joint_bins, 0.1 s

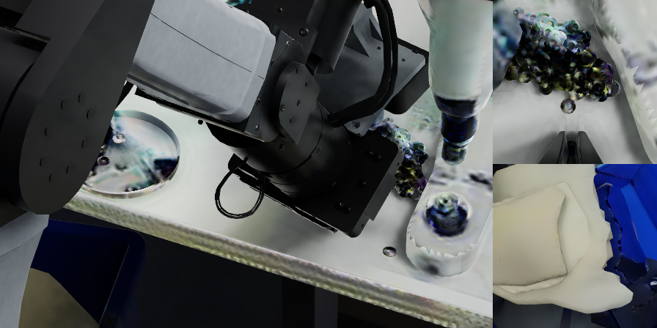R joints -12 77 99 -85 -6 -11, 274 -269 319, 47 0 -88, 1 -100 0, 98. L joints 15 114 64 -8 8 9, 445 328 14, 53 0 -85, 6 -100 4, 8. Camera -97 -106 751, 50 49 -71, 68 -73 -3

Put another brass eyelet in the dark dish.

128 128 128 128 128 128 255 128 122 129 128 128 128 9
